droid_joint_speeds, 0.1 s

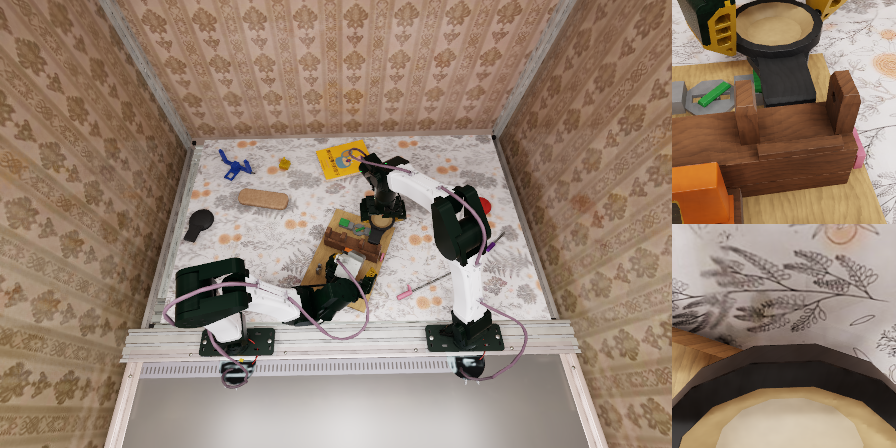R joints 29 121 95 -63 1 29, 355 -110 53, 2 -1 -100, 1 -100 1, 80. L joints -78 92 28 34 -43 -22, 185 -24 98, 79 -49 -37, -51 -86 3, 78. Camera -169 16 958, 49 2 -87, -1 -100 -3

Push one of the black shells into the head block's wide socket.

[0.02, -0.01, -0.01, 0.01, 0.00, 0.01, 0.58, 0.00, 0.00, 0.00, 0.00, 0.00, 0.00, 0.16]
